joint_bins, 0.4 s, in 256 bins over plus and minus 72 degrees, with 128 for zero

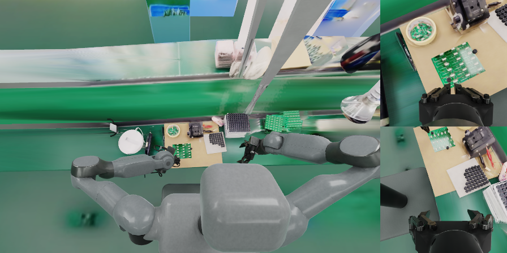R joints 70 40 -143 117 69 -13 -18, 356 -218 146, 8 33 -94, 97 -24 0, 89. L joints 2 -37 76 -112 -102 23 -48, 369 146 30, 35 -13 -93, -37 -93 0, 11. Camera 5 60 1358, 40 0 -92, 0 -100 0

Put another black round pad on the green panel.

128 128 128 128 128 128 128 255 114 122 134 133 135 150 145 56
